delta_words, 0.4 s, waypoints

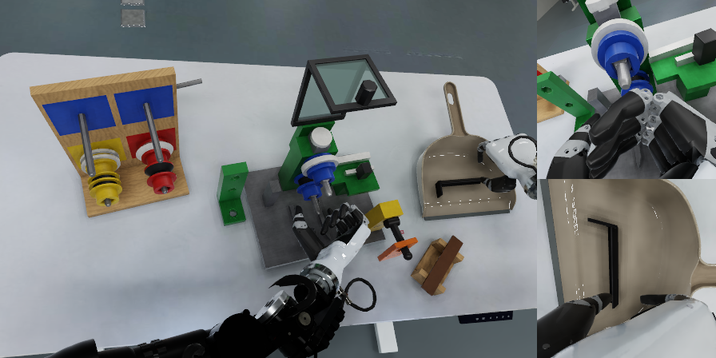R 600 695 370, -7 97 24, -16 -25 95, 31, tips -34 98 197, -38 153 215, -44 110 161, -64 116 153, -85 122 146. L 204 654 235, -29 56 78, 94 31 12, 61, tips 39 95 193, 41 187 204, 46 120 151, 68 124 144, 89 128 137. Camera 762, 16 90 40, 98 -18 0

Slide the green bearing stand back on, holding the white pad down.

R right 0 tipaway 0 open 2t500501500 L left 5 up 3 near 4 tipaway 0 open 6t500500500i500500500l500500500
